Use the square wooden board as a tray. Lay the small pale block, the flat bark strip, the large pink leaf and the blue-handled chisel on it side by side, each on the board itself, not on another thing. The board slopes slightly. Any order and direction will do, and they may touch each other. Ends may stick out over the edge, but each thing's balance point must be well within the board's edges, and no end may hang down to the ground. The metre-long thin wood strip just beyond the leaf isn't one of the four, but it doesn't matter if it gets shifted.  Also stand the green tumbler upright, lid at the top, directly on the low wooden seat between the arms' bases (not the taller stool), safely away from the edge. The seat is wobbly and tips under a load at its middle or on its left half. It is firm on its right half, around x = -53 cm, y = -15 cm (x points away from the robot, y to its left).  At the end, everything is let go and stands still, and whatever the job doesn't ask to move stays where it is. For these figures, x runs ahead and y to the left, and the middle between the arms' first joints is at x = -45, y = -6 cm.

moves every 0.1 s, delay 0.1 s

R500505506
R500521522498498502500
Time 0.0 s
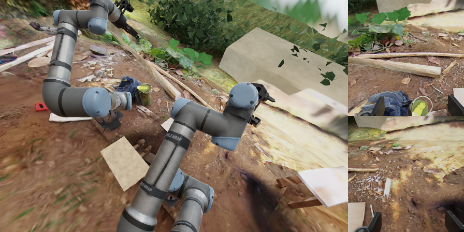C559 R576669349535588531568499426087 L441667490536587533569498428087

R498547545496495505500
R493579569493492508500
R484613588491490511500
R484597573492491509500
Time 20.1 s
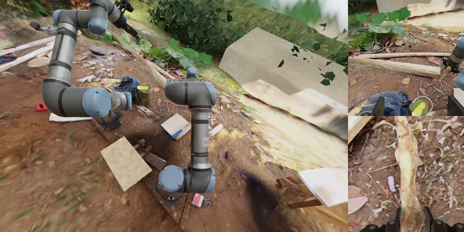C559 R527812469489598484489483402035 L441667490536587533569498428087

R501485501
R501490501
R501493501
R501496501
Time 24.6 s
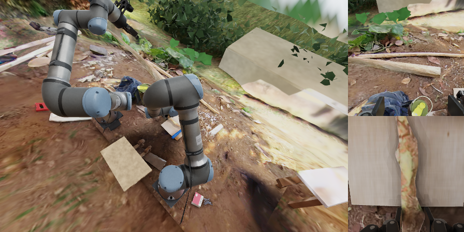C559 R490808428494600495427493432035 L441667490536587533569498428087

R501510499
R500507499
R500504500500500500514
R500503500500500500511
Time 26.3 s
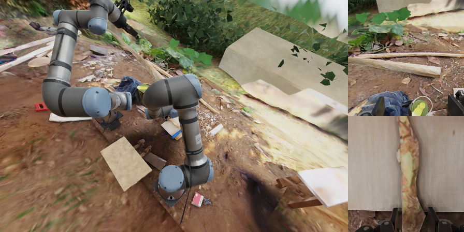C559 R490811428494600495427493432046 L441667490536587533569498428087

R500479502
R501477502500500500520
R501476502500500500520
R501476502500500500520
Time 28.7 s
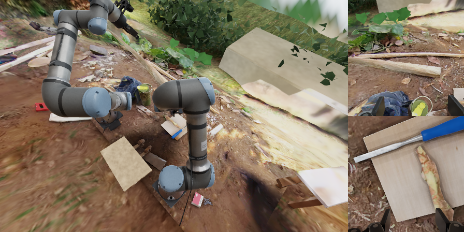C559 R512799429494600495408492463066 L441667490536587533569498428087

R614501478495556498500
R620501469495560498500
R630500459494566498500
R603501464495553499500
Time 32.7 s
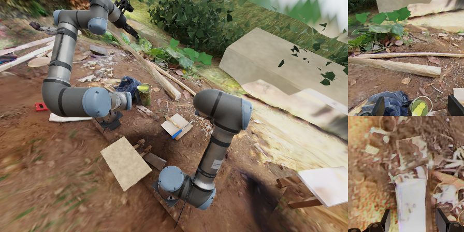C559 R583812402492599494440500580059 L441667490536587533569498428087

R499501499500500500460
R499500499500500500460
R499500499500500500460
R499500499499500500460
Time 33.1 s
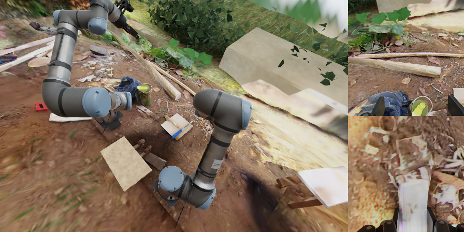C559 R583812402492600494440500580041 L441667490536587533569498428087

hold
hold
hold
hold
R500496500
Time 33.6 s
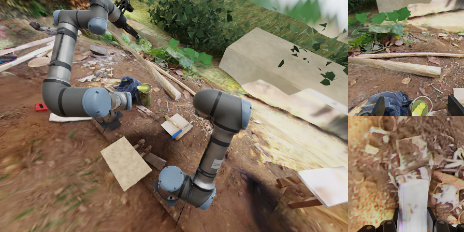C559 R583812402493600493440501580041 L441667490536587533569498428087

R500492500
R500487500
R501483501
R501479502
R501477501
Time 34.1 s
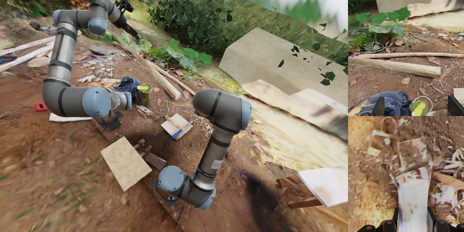C559 R583810402492599493440501580041 L441667490536587533569498428087

R501476501
R501475501
R501481501
R501486501
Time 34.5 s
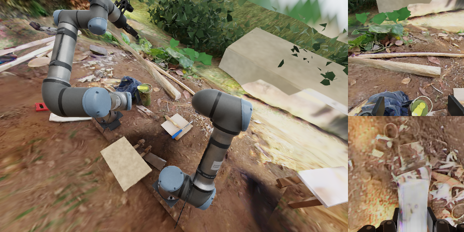C559 R583806402492599493440501580041 L441667490536587533569498428087

R500491500
R500494500
R500496500
R500497500
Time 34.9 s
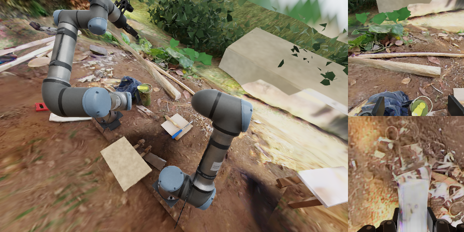C559 R583803402492599493440501580041 L441667490536587533569498428087

R501498501
hold
hold
hold
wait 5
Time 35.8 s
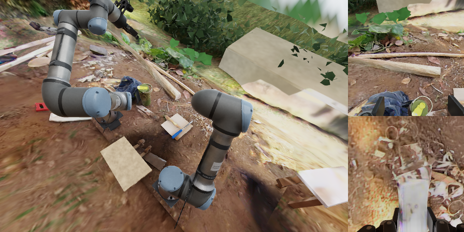C559 R584802402492599493440501580041 L441667490536587533569498428087

hold
R495500501500498500490
R483500507501492501490
R464499514502481501490
R441498523502469502490
R418496529503457502490
R397495532504446503490
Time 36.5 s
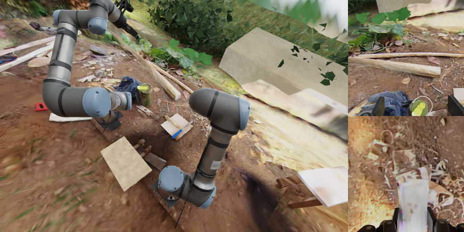C559 R576802405492599493430499572041 L441667490536587533569498428087

R380494530504437503490
R367493525504431504490
R395494516503445503490
R391494509503443503490
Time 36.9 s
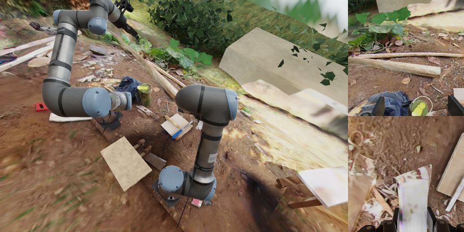C559 R550801413493599493405496530041 L441667490536587533569498428087

R389494502504440503490
R382494495504435504490
R380494489504433504490
R386494483503436504490
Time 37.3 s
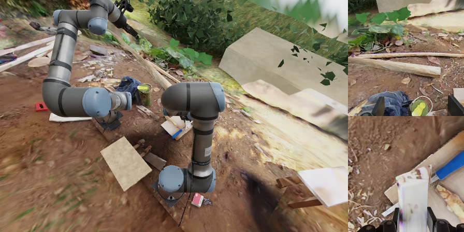C559 R523800415494600492402493481041 L441667490536587533569498428087

R399494480503442504490
R417495479502452503490
R440496483502464502490
R461497488501477501490
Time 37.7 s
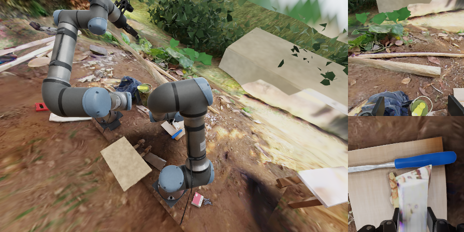C559 R498799411495600492423491436041 L441667490536587533569498428087

R478498492501486501490
R488499496500493500490
R494499498500496500490
R497499499
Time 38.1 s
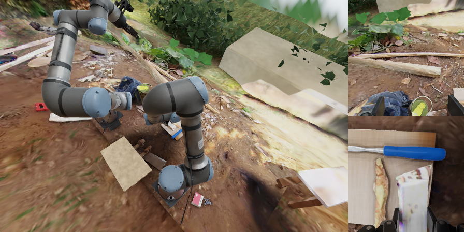C559 R491798409495600492434491426041 L441667490536587533569498428087

hold
hold
hold
hold
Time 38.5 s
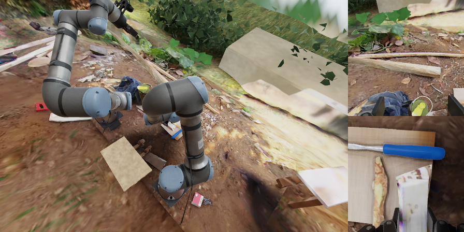C559 R491798409496600492435491425041 L441667490536587533569498428087

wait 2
R501506501
R501511502
R501516503500501501490
R501520504
R501522503
R500522502
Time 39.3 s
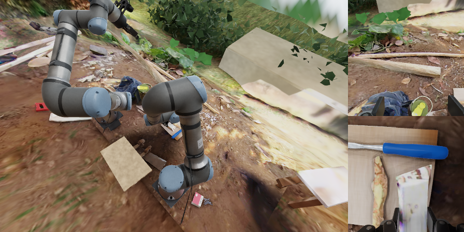C559 R491801409495600492435491425041 L441667490536587533569498428087

R500521501
R499519500
R500517500
R500514500
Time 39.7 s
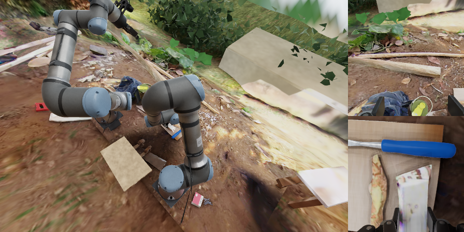C559 R491806409495600492435491425041 L441667490536587533569498428087

R500510500
R500507500
R500504500500501500514
R500503500500501500511
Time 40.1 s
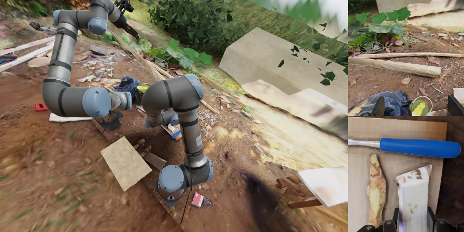C559 R491808409495600492435491425041 L441667490536587533569498428087

R500502500500501500511
R500501500500500500511
R500500500500500500509
hold
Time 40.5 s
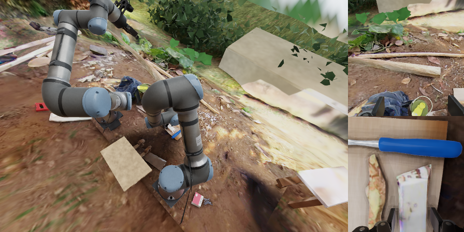C559 R491809409495600492434491425052 L441667490536587533569498428087

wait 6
R500494501
R500489502
R500484502
R501480502
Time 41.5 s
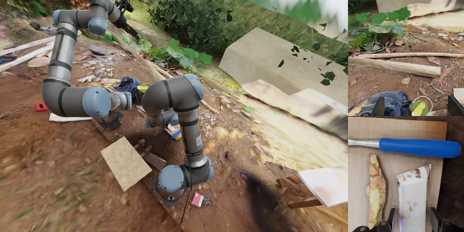C559 R491808409495600492434491425052 L441667490536587533569498428087

R501478502500500500514
R502478502500500500514
R502477502500500500514
R502477502500500500514
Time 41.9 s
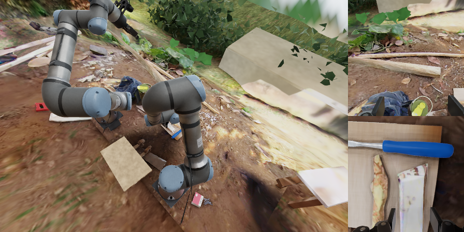C559 R491803410495600492434491425057 L441667490536587533569498428087

R501483502
R501488502
R500494501
R500497501
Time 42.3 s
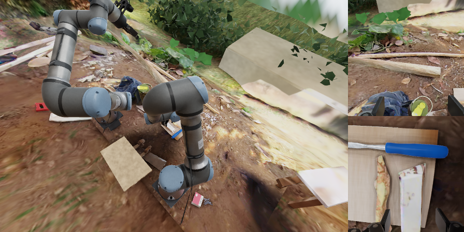C559 R491798410495600492434490425066 L441667490536587533569498428087

hold
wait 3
R508499501
R529494503501500500500
R560487503502500500500
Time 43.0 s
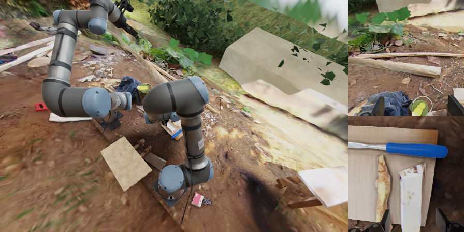C559 R492798410495600492434491425066 L441667490536587533569498428087

R597479501504500500500
R631472493505500499500
R611476491504500499500
R629472479504500498500
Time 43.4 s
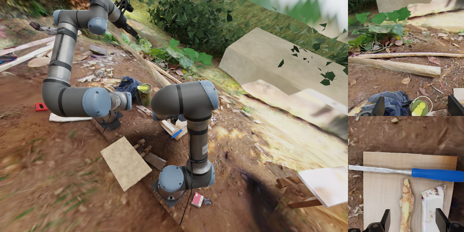C559 R512793411495600495434492425066 L441667490536587533569498428087

R641469463504500498500
R614475467503500498500
R625472452503500498500
R625471440502500497500
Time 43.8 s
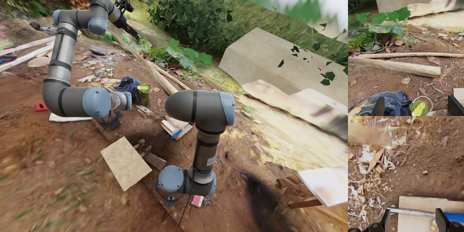C559 R542786404496600498434496425066 L441667490536587533569498428087

R598477449
R595476441501500497500
R582478442
R567482449
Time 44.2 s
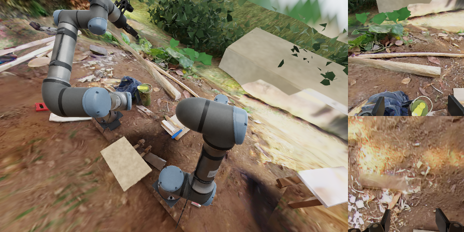C559 R568780391498600499434498425066 L441667490536587533569498428087

R546487463
R528493476
R514496487
R507498494
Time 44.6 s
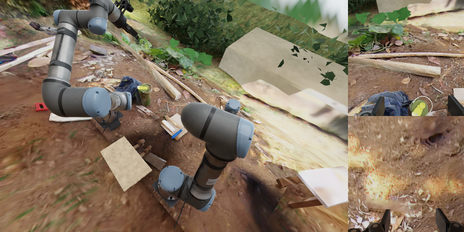C559 R581777382499600500434499425066 L441667490536587533569498428087

R503499497
R502500499
hold
hold
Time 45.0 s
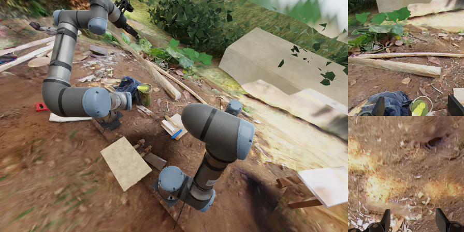C559 R582776380499600500434499425066 L441667490536587533569498428087

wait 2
L501500501
L503502505498499500500
L507504512495497499500
L512508521492495499500
L518513529489492498500
L525519538486490499500
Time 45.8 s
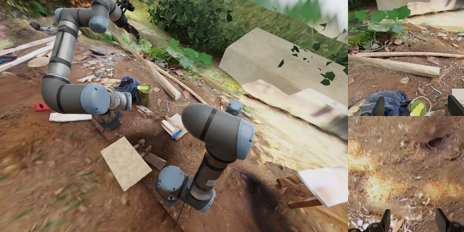C559 R583776380499600500434499425066 L443668493536588530571495430087

L533527545483488499500
L542536551481486500500
L553547554479484502500
L563560556477483503500
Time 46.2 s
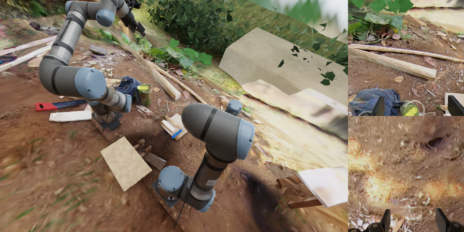C559 R582777380499600500434499425066 L450674503534592521577485438087

L574573555477481505500
L584587551477480508500
L568571537482484507500
L574582531483484509500
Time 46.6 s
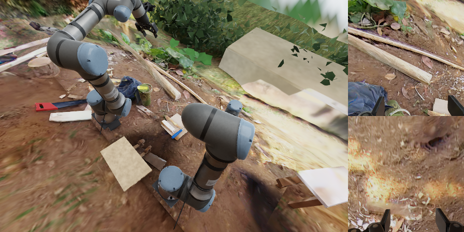C559 R582777380499600500434499425066 L467690516529596508586478454087

L581594524484483510500
L565577517488487508500
L574593511487485511500
L580608503487484513500
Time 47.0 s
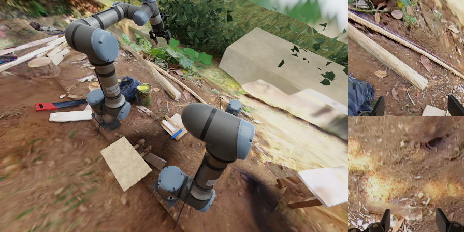C559 R582777380499600500434499425066 L484710522521598498593480469087

L565589500490487511500
L572605492490485513500
L575617483491484514500
L559595484494488512500
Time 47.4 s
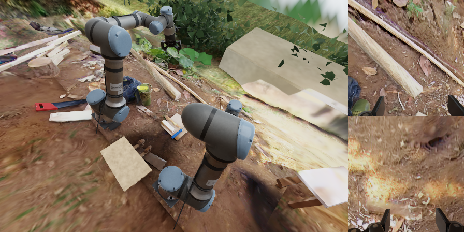C559 R582777380499600500434499425066 L501734523512599490598487482087

L562608475494487513500
L561617466495487515500
L547594471497489512500
L547603463497489513500
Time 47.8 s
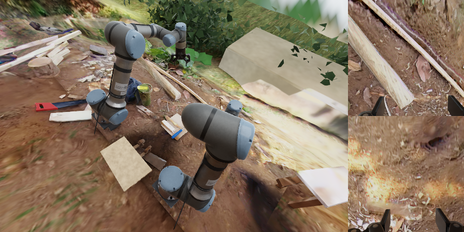C559 R582777380499600500434499425066 L517760517502599486600497494087

L544606458498489513500
L541610452499488514500
L531587461499491511500
L526582461500492510500
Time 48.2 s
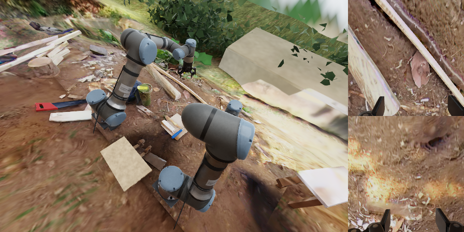C559 R582777380499600500434499425066 L527785507492598483600508503087

L521573464501493509500
L517565467501494508500
L513551474501495506500
L508534482501497504500
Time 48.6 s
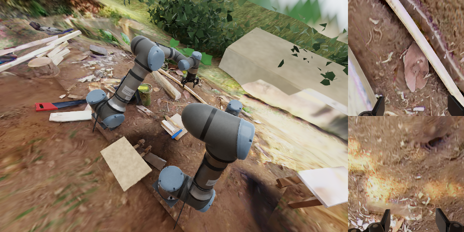C559 R582777380499600500434499425066 L533803499486597483598516510087

L505520490500498502500
L502511495
L501505498
L501503499
